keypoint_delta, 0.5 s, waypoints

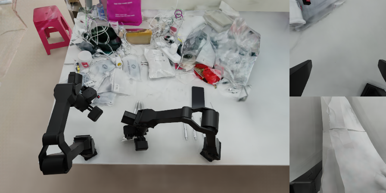R -29 897 278, -21 98 -5, -15 2 99, 42. L -264 766 372, 11 98 16, 81 1 -58, 86. Camera 913, 1 86 51, 100 -1 0

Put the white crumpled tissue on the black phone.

R560446530479499512519499521 L500500500500500500500500500
